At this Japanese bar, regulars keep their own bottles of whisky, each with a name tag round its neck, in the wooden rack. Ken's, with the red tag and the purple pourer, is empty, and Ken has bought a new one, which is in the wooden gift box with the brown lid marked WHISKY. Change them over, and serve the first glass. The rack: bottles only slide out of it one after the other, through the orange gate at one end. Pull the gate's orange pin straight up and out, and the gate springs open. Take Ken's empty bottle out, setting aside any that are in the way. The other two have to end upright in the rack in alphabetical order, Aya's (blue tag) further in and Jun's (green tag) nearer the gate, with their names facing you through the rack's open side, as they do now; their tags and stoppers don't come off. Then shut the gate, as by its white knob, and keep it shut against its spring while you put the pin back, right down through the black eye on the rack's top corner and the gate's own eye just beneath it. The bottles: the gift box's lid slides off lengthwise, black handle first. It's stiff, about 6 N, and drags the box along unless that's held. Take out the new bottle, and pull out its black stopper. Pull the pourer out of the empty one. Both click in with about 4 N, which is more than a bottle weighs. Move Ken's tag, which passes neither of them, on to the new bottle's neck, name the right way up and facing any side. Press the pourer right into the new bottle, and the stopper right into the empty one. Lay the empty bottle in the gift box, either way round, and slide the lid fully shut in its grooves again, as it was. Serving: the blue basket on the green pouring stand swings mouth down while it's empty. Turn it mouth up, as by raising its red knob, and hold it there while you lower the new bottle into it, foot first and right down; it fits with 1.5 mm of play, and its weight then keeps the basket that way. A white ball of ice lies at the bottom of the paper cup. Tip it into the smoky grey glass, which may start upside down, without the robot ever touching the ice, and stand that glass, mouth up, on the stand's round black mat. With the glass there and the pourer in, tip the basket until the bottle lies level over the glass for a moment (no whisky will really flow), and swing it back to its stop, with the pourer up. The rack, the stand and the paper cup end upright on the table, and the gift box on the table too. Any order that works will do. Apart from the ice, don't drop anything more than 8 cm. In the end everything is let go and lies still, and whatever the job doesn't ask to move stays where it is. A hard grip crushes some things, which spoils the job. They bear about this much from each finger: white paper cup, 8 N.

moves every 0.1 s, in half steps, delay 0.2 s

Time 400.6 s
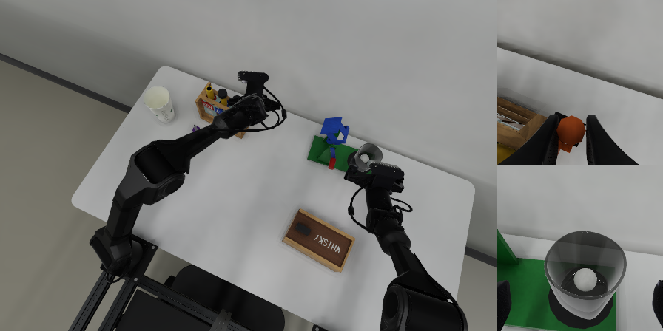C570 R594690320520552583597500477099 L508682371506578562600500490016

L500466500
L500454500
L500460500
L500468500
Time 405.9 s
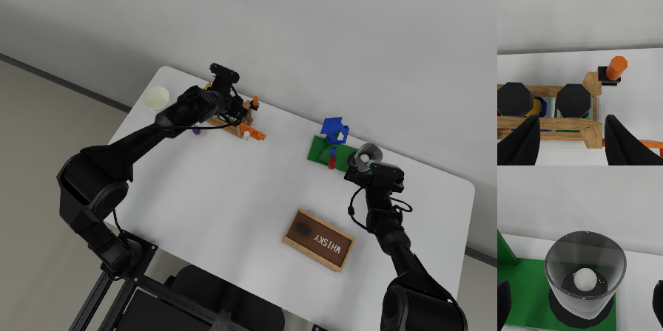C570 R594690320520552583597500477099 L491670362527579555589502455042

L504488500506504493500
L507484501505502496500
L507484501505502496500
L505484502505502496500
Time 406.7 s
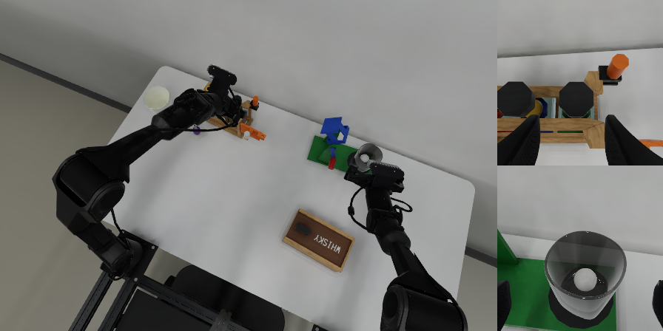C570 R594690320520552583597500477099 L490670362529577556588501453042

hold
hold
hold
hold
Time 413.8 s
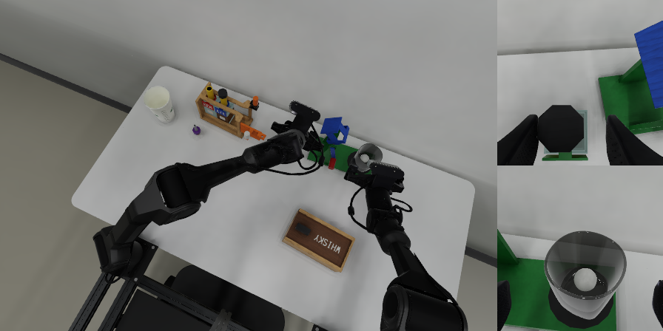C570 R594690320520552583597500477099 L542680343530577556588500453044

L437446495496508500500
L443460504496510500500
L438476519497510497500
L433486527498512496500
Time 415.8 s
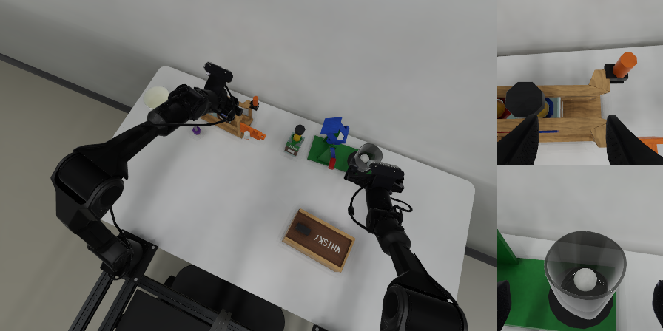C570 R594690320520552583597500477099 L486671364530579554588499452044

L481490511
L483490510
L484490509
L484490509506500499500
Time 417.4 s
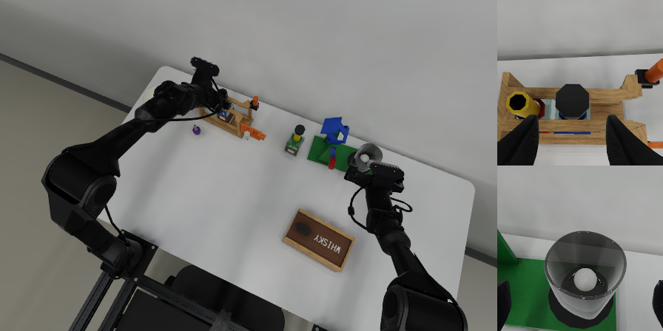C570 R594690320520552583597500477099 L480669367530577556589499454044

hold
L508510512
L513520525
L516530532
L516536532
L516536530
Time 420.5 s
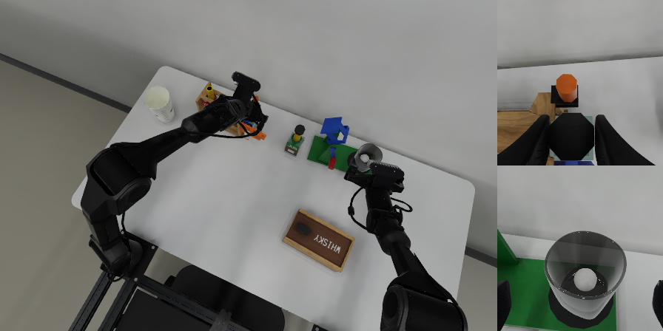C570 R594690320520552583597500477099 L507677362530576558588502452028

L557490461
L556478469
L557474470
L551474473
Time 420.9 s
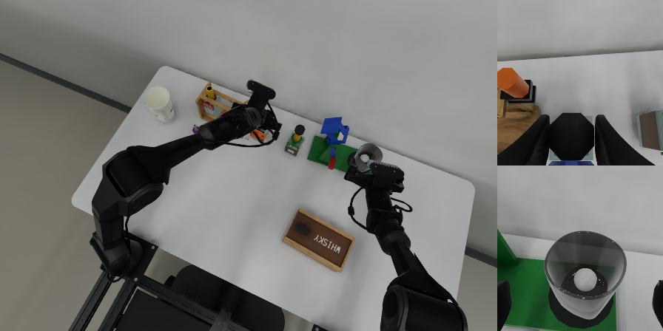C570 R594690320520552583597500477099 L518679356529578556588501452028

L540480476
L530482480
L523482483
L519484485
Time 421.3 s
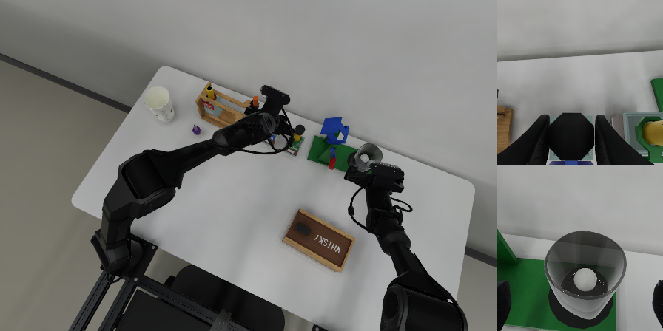C570 R594690320520552583597500477099 L524679353529577556588501452028

L514484487
L509490490
L505496491
L503500492
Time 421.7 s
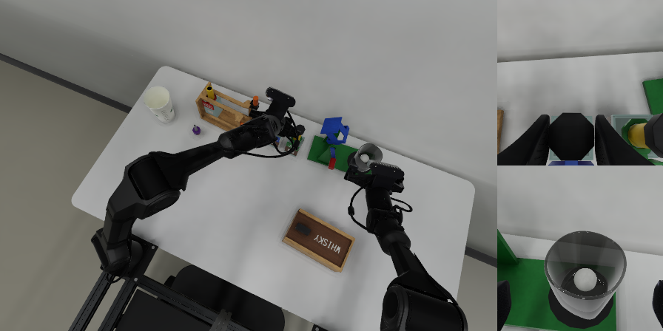C570 R594690320520552583597500477099 L527679352529577557588501453028

L503506492
L502504490
L502504490
L501504488
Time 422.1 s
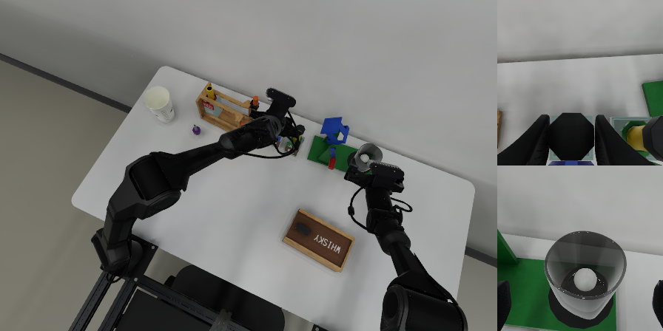C570 R594690320520552583597500477099 L527679352530576558588501453028

L500504489
L500504489
L500504489
L500504489
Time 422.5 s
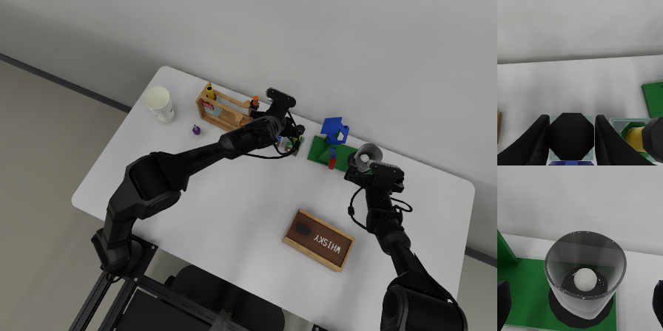C570 R594690320520552583597500477099 L527679352530576558588501453028

L500504491
L500504491
L499502494
L499502494
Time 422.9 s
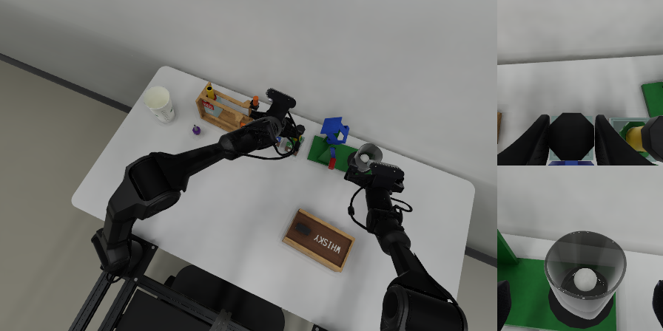C570 R594690320520552583597500477099 L527679352530576558588501453028

L499502494
L498502496
hold
hold
hold
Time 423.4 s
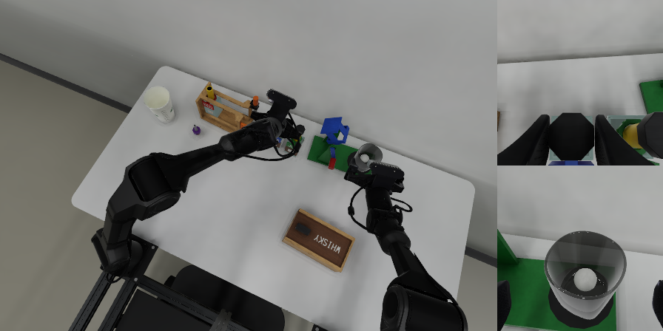C570 R594690320520552583597500477099 L528679351530576558588501453028

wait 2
L498502501498500501517
L498502501498500501517
L498500501498500501514
L502496505
L501494508
L501494508
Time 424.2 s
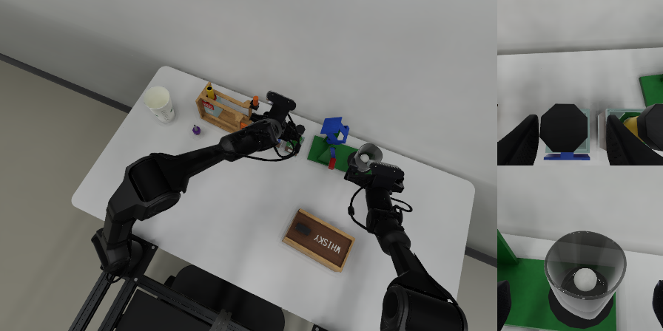C570 R594690320520552583597500477099 L527681350529578556589500454044

L501492508
L492468492
L482444475
L454440481500500500500
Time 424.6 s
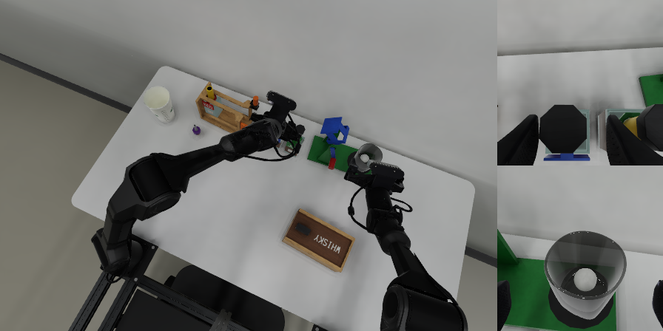C570 R594690320520552583597500477099 L527679350529577556588501453044

L433448492496500502500
L419462505495500504500
L411480517494498505494
L407488522494498505494
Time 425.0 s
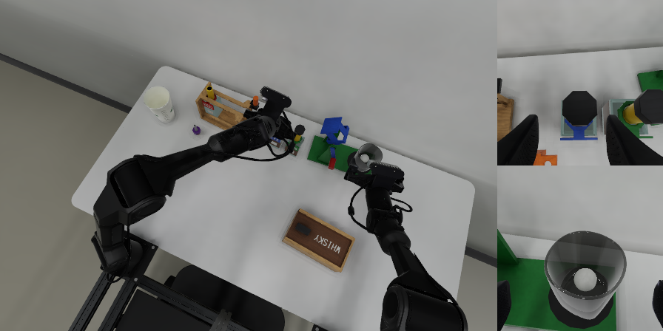C570 R594690320520552583597500477099 L518671349529578555588501452043

L409492521493500503500
L434492514
L440492518496502500500
L434494523
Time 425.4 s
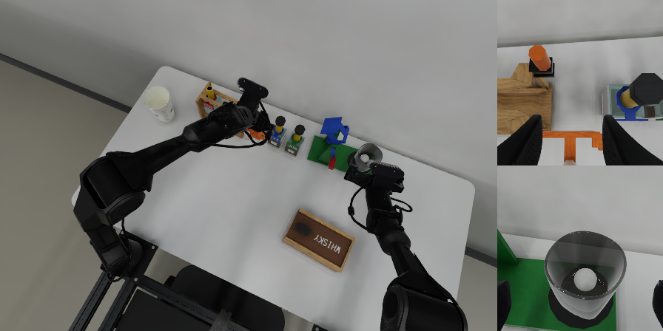C570 R594690320520552583597500477099 L504670352525581552588503453039

L424496527497500499500
L440494522
L444494527
L441496535500500496500
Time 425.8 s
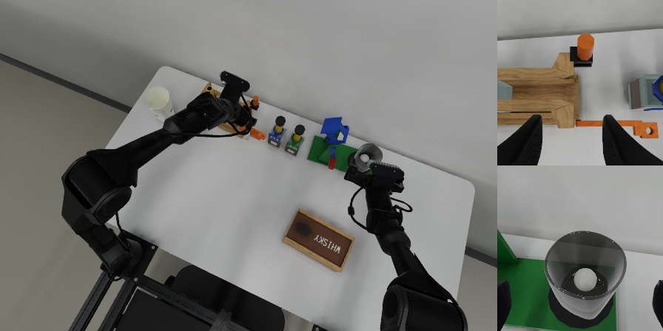C570 R594690320520552583597500477099 L493671356524583550588503453039

L434498543
L446496535
L451498537
L453498538
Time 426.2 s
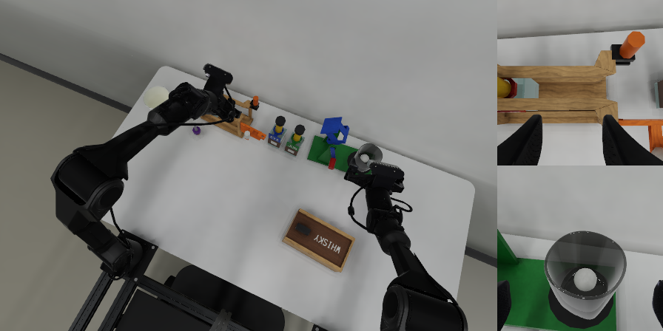C570 R594690320520552583597500477099 L483672362524584549588502453039

L458498538
L461500539
L471500533
L477500528
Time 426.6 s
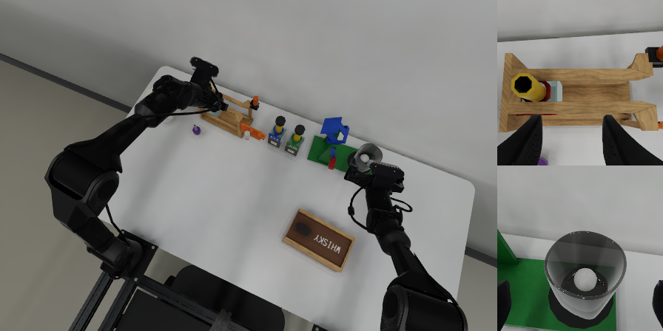C570 R594690320520552583597500477099 L476672367525584549588501452039

L483498525
L486498522505498496500
L487498519505496496500
L487498519
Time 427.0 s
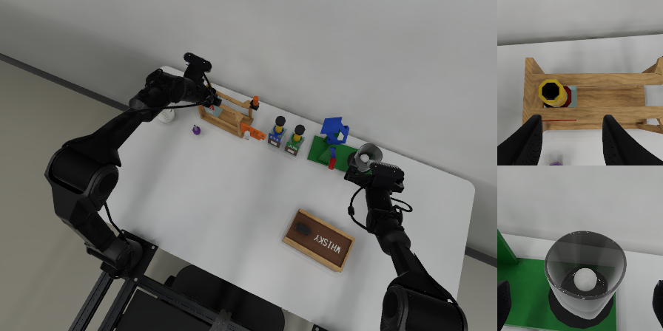C570 R594690320520552583597500477099 L472673371526583549588501452039

L486500517
L486500517
L491498515
L496496511
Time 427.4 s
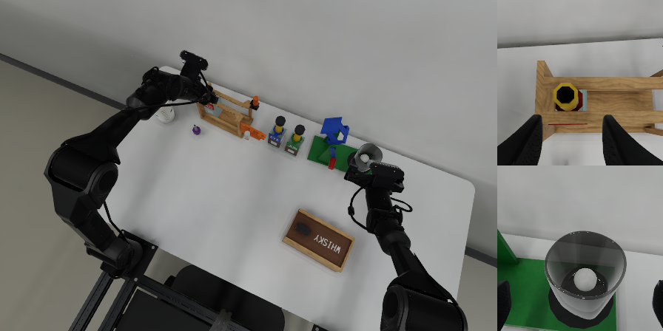C570 R594690320520552583597500477099 L470673373526583550588501453039

L499496507
L501496506
L501496506
L501498506
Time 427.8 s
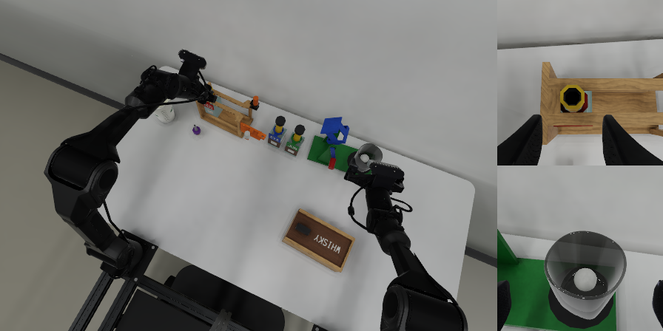C570 R594690320520552583597500477099 L469673373526583550588500453039

L500498504
hold
hold
hold
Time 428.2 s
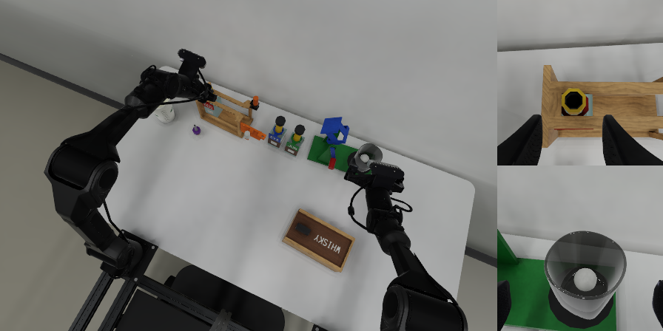C570 R594690320520552583597500477099 L469673374527582551588500453039

hold
L509512509
L516522517
L515520515
L513520514
L512518512
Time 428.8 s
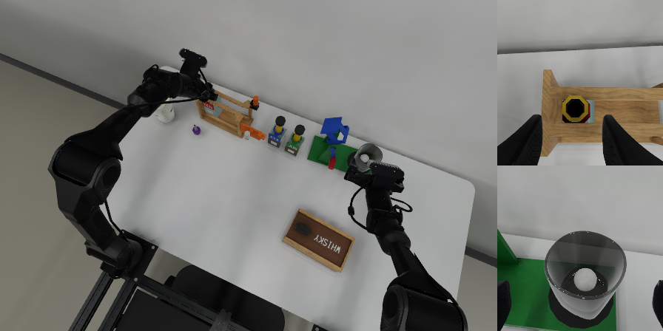C570 R594690320520552583597500477099 L470676376526582550589500454039

L512516512
L510514509
L510512507
L511510506
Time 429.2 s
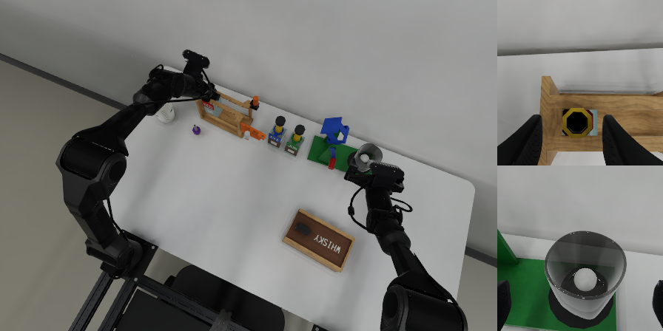C570 R594690320520552583597500477099 L471679379526582550589500454039

L511512506
L511512506
L511510504
L510504502
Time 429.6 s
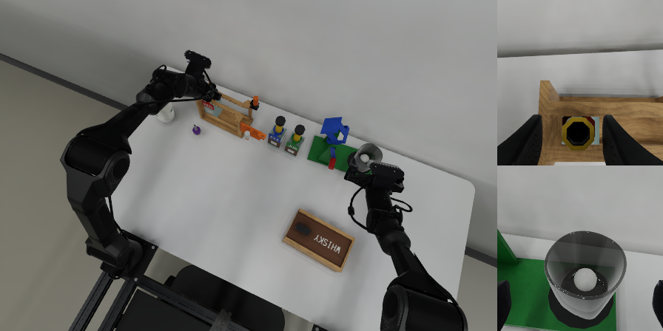C570 R594690320520552583597500477099 L472681380526582551589500454039

L508500499
L508498499
L507498497
L507498497
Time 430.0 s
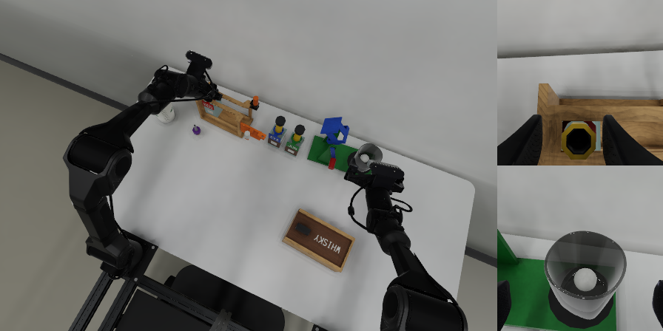C570 R594690320520552583597500477099 L472681380526582551589500454039

L505500498
hold
hold
hold
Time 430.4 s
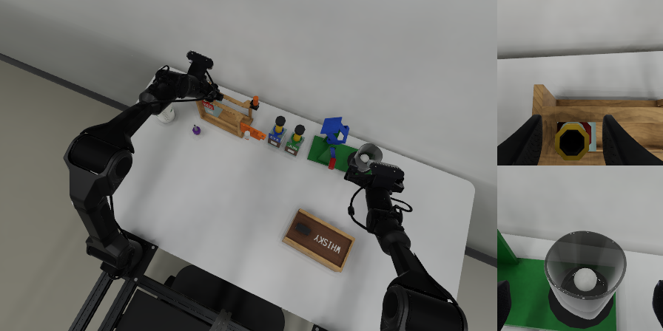C570 R594690320520552583597500477099 L473681380527582550589500454039

hold
L500500500501502502462
L500500500500502500462
L500500500500502500477
L500500500500502500481
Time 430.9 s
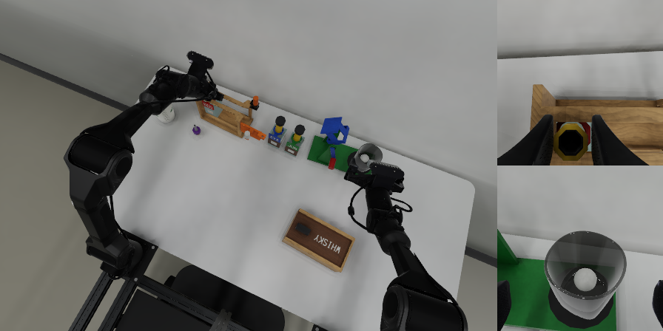C570 R594690320520552583597500477099 L473681380527582550589500454020

L498500501500502500481
L498500501500502500481
L510500489
L523498477
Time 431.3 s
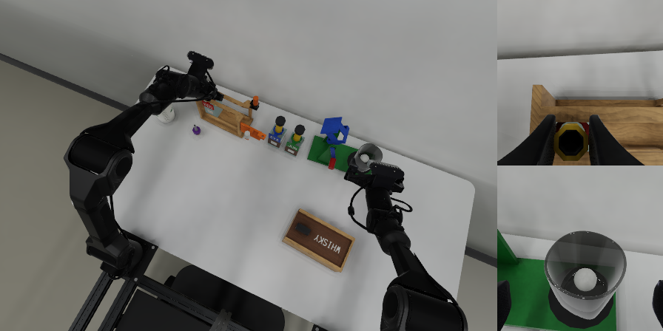C570 R594690320520552583597500477099 L473681380527582550588500453020

L545500464
L567500455
L580500449
L581500446
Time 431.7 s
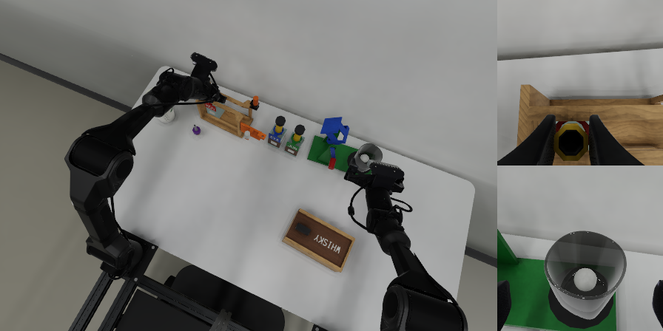C570 R594690320520552583597500477099 L478681377527582551588502452020

L578500448
L575500451
L573500452
L575500451
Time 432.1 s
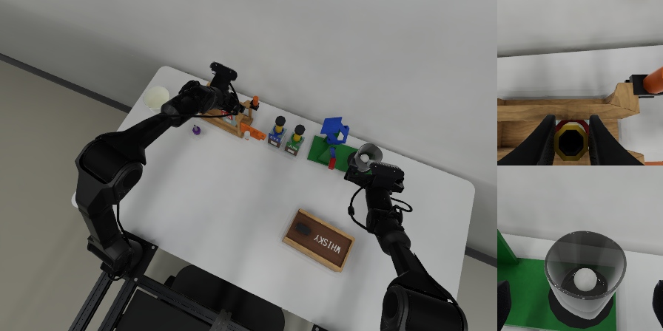C570 R594690320520552583597500477099 L492681369527582551588501452020

L575498451
L575498451496496500490
L569482458497496497490
L563468465
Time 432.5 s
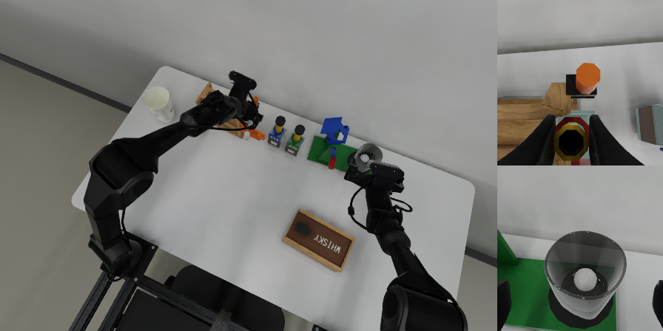C570 R594690320520552583597500477099 L505681362527582551587501452020

L542424481504498494490
L524384496510500493490
L509356500513502490490
L503338497514502487490
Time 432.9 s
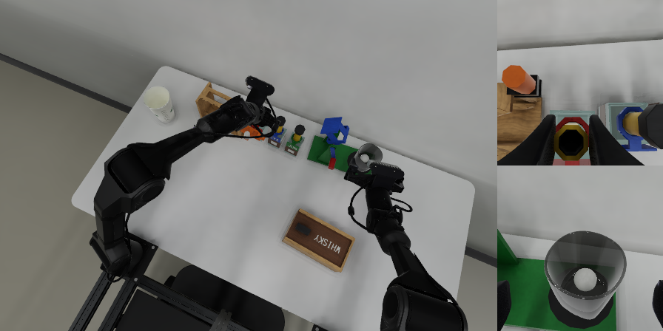C570 R594690320520552583597500477099 L514676358527582550588500452020

L498332486514504487490
L496334476511506486490
L487350451507502486490
L480364430502498486490
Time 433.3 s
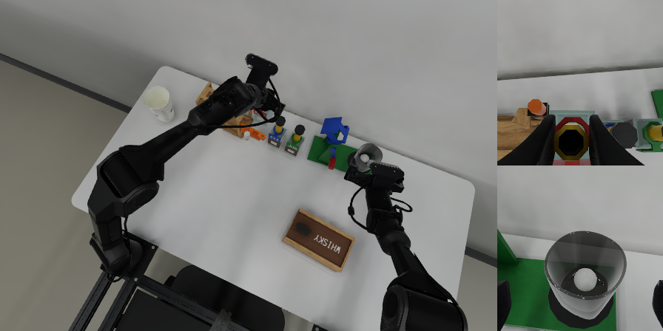C570 R594690320520552583597500477099 L514652358532577555587499451020

L474414417497486488490
L470458413493478490490
L466490414491472491490
L459512422492470492490
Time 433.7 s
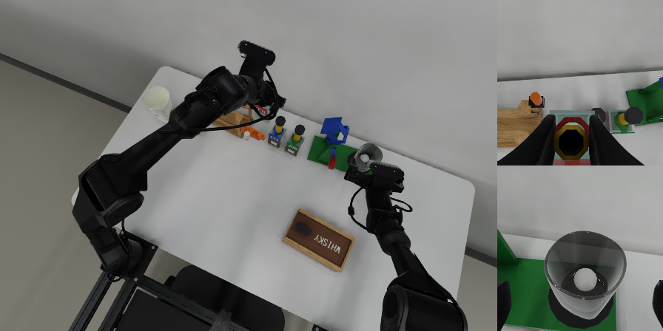C570 R594690320520552583597500477099 L512637346535576555588493454020

L455516428494468492490
L452516432498468490490
L466502454500478491490
L464502459504480489490
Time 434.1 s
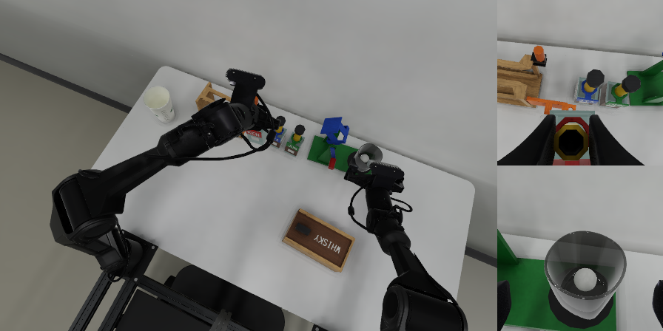C570 R594690320520552583597500477099 L506643332526579556595491469020

L458508455506480489490
L451516445506476489490
L465506461506482489490
L465514470506482489490
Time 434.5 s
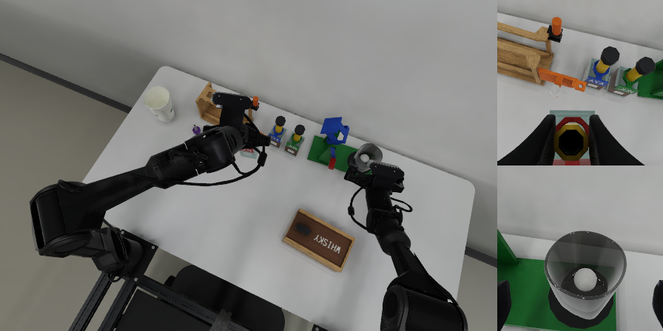C570 R594690320520552583597500477099 L499647324521578559597489480020

L457526473509482490490
L449540468508478488490
L463524481507484490490
L476526511505488496490
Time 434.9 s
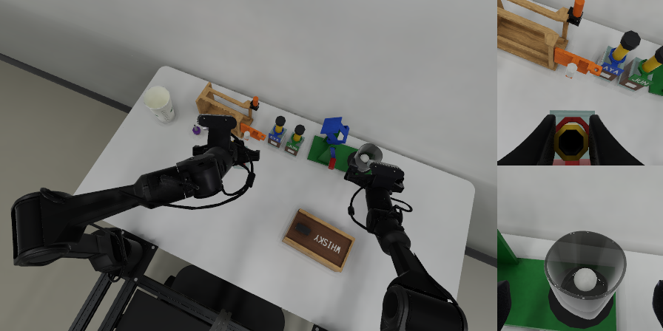C570 R594690320520552583597500477099 L492654317518577562598486489020

L487536534503490501490
L485552546502488505490
L486544537501490506490
L489542544500492509490
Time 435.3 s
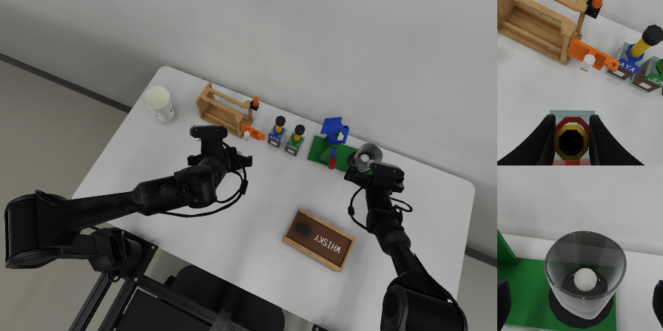C570 R594690320520552583597500477099 L489660319514576563599486495020

L495542557498494510490
L498548569497494512490
L499532553498496510490
L495530548497496508490
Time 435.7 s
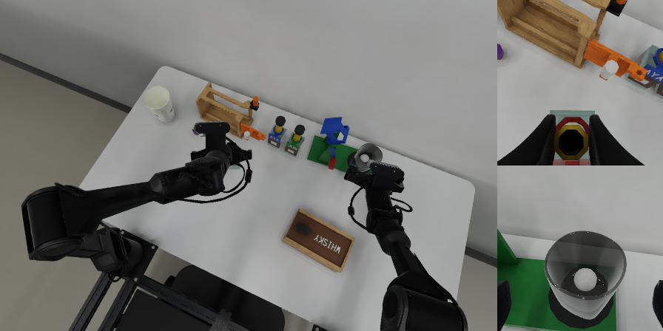C570 R594690320520552583597500477099 L488670329505579561600494500020

L492528547496496506490
L494530546495498504490
L492526541495498504490
L494514527
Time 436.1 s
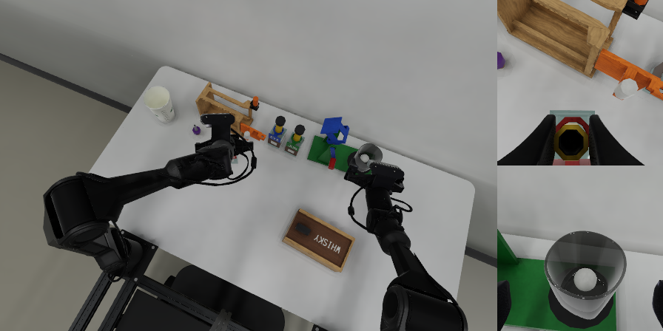C570 R594690320520552583597500477099 L487677335501581558600498502020

L496510519
L497510517500498500490
L498512516
L496512515
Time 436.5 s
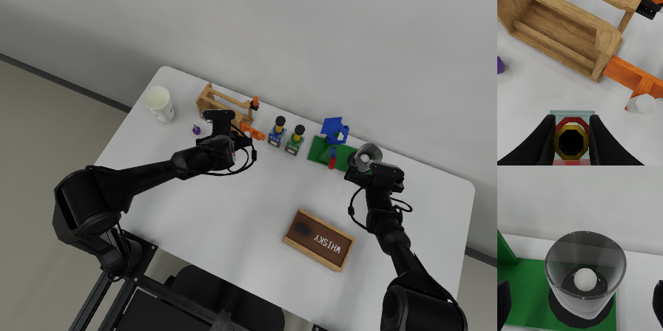C570 R594690320520552583597500477099 L487680338499583556600499502020

L497510512
L498508510
L496510506
L494512505
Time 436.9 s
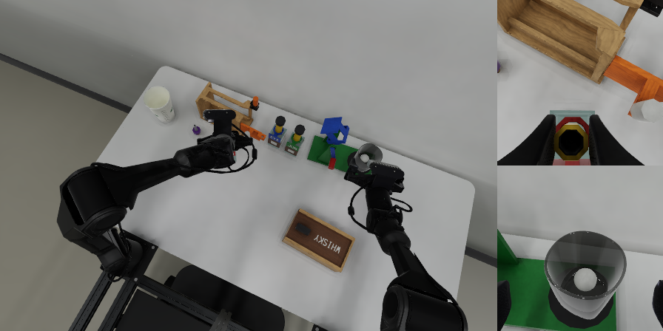C570 R594690320520552583597500477099 L487683339500583556600499501020

L492508506
L492502506
L492500506
L491500504
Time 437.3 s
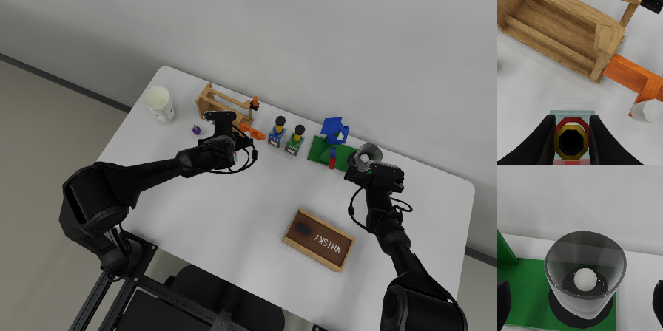C570 R594690320520552583597500477099 L487684339500583556600499501020

L491500504
L493500503
L495500502
L496500500
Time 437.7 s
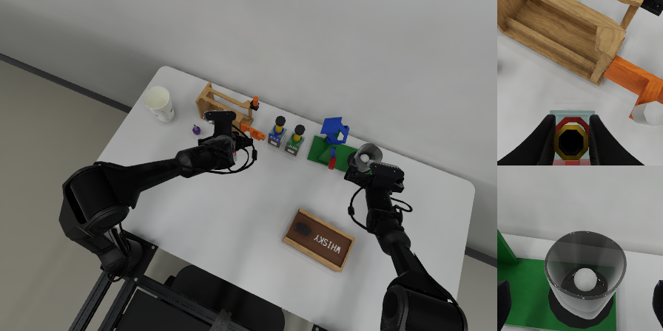C570 R594690320520552583597500477099 L487684340500582557600499502020

hold
hold
hold
L497500499499498503519
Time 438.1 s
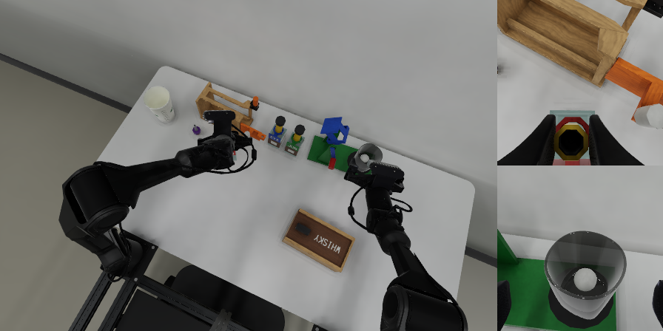C570 R594690320520552583597500477099 L487684340500582557600499502020

L497500499499498503519
L500500500500500500515
hold
hold
hold
